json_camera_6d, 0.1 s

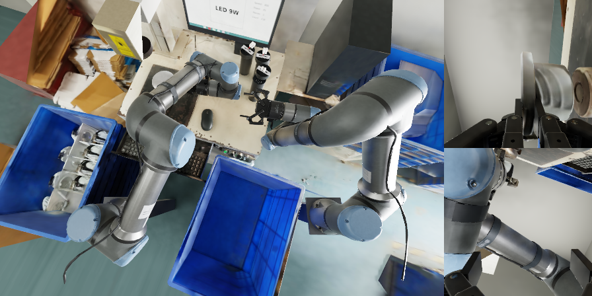R 83 -184 749, -98 -17 4, -16 98 11, 87. L -229 -315 854, -98 -17 5, 1 24 97, 14. Camera 868, 0 -24 -97
{"right": {"position": [0.083, -0.184, 0.749], "rotation": [0.057, -0.098, 0.994, -0.164, 0.981, 0.106], "gripper": 0.087}, "left": {"position": [-0.229, -0.315, 0.854], "rotation": [0.173, -0.955, 0.239, 0.008, 0.244, 0.970], "gripper": 0.014}}

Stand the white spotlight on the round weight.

{"right": {"position": [0.083, -0.184, 0.749], "rotation": [0.057, -0.096, 0.994, -0.164, 0.981, 0.104], "gripper": 0.088}, "left": {"position": [-0.231, -0.315, 0.857], "rotation": [0.173, -0.955, 0.240, 0.007, 0.245, 0.970], "gripper": 0.000}}
